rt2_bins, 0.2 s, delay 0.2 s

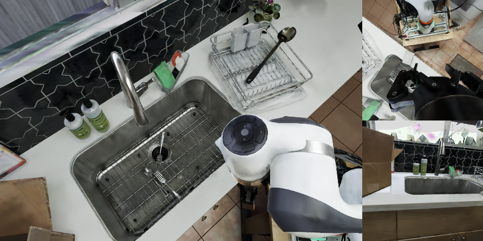R 354 -36 498, -32 -1 -95, 16 98 -7, 88. Camera 549 121 1151, 3 -46 -89, -100 -8 1

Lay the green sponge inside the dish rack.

0 144 96 124 126 109 123 0
